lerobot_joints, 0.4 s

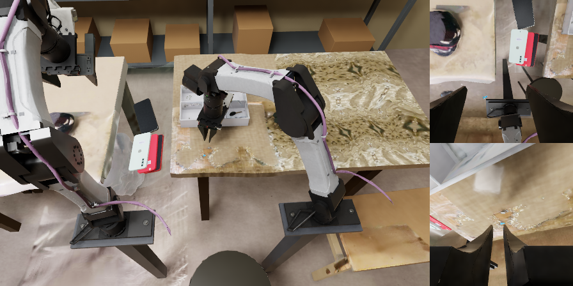R joints 46 125 103 -66 0 71, 266 21 48, 2 1 -100, -43 -90 -2, 14. L joints 11 86 111 -87 4 9, 278 348 304, 47 2 -88, 2 -100 -1, 87. Camera -240 40 777, 55 -4 -83, -6 -100 1
{"right_j1.pos": 45.7, "right_j2.pos": 124.9, "right_j3.pos": 102.5, "right_j4.pos": -66.0, "right_j5.pos": 0.4, "right_j6.pos": 71.4, "right_grip.pos": 17, "left_j1.pos": 11.2, "left_j2.pos": 86.0, "left_j3.pos": 110.5, "left_j4.pos": -86.8, "left_j5.pos": 4.3, "left_j6.pos": 9.2, "left_grip.pos": 100}

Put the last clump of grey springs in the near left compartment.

{"right_j1.pos": 45.7, "right_j2.pos": 125.8, "right_j3.pos": 100.2, "right_j4.pos": -64.9, "right_j5.pos": -0.2, "right_j6.pos": 72.6, "right_grip.pos": 17, "left_j1.pos": 11.2, "left_j2.pos": 86.0, "left_j3.pos": 110.5, "left_j4.pos": -86.8, "left_j5.pos": 4.3, "left_j6.pos": 9.2, "left_grip.pos": 100}
